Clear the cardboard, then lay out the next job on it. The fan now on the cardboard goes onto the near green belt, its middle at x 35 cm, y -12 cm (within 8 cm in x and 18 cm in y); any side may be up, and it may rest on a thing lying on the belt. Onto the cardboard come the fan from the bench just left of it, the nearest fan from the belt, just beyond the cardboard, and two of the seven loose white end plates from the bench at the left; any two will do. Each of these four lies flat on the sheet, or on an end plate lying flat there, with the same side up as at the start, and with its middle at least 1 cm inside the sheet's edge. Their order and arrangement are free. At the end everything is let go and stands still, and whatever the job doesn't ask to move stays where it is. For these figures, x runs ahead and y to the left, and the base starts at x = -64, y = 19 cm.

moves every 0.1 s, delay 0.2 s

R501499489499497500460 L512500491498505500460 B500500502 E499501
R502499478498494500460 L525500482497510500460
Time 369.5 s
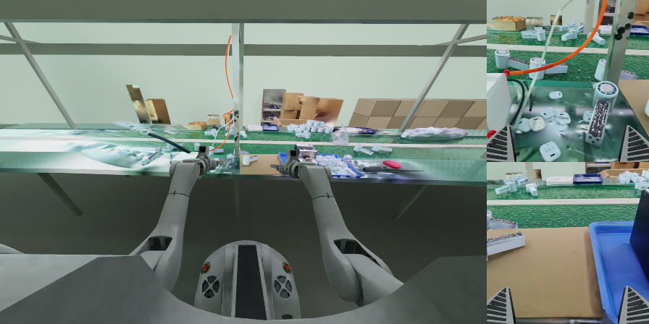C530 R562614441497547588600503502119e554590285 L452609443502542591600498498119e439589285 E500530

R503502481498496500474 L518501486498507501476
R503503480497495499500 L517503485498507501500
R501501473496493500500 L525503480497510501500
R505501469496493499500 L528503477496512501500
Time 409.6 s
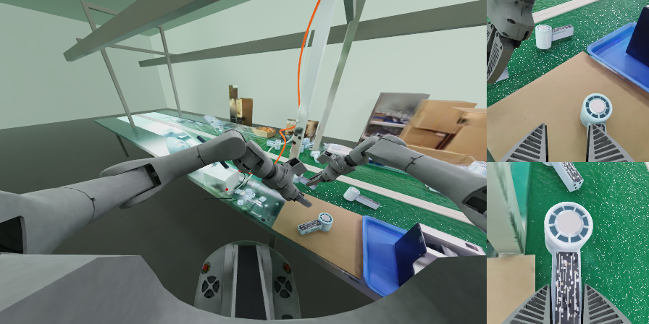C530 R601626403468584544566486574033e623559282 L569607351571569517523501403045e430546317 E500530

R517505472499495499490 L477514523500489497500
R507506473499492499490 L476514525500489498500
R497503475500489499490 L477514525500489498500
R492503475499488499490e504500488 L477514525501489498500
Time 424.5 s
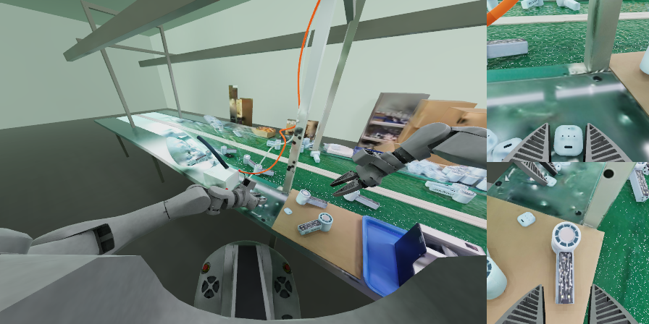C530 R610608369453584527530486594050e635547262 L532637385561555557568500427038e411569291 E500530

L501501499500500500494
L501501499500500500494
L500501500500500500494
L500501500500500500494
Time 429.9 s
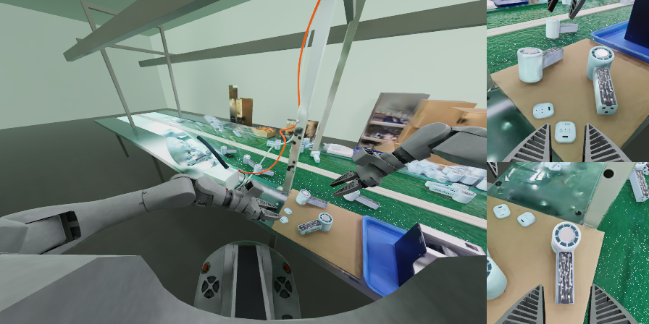C530 R610608369453584527530486594050e635547262 L541622347582554519522500403037e400555291 E500530

L496497501e498501497
hold
L500502497
L500502498
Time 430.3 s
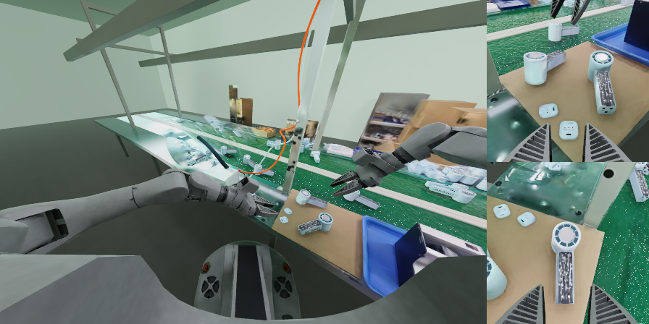C530 R610608369453584527530486594050e635547262 L538618348581555519523501403037e397552289 E500530

hold
hold
hold
hold
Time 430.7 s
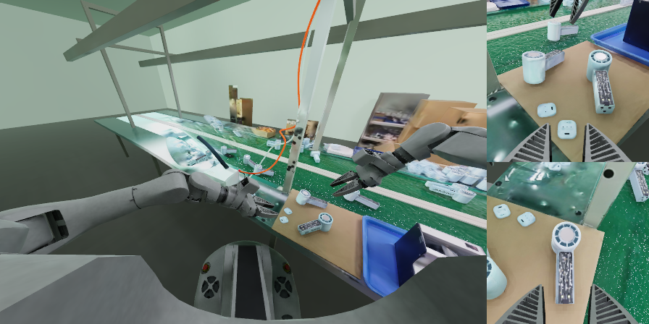C530 R610608369453584527530486594050e635547262 L538619347581555519522501403037e397553289 E500530

hold
hold
hold
hold
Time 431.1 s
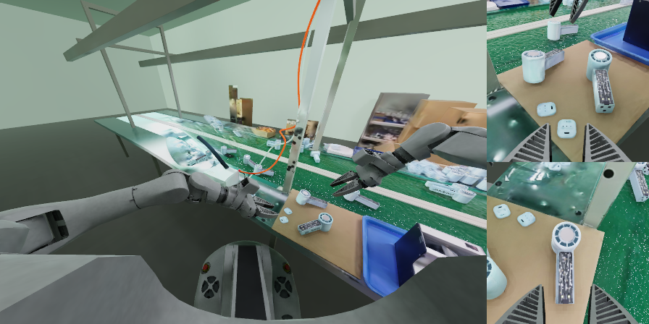C530 R610608369453584527530486594050e635547262 L538619347581555519522501403037e397553289 E500530

hold
hold
hold
hold
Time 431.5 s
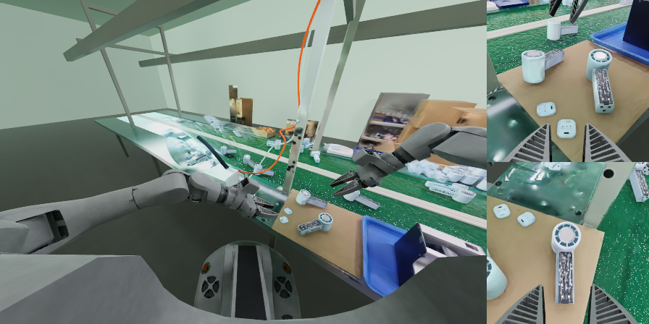C530 R610608369453584527530486594050e635547262 L538619347581555519522501403037e397553289 E500530

hold
hold
hold
hold
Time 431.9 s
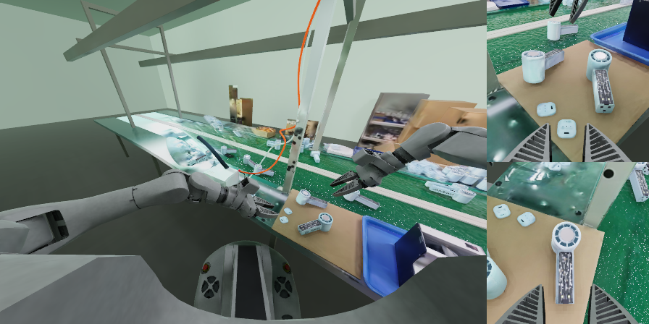C530 R610608369453584527530486594050e635547262 L538619347581555519522501403037e397553289 E500530

done
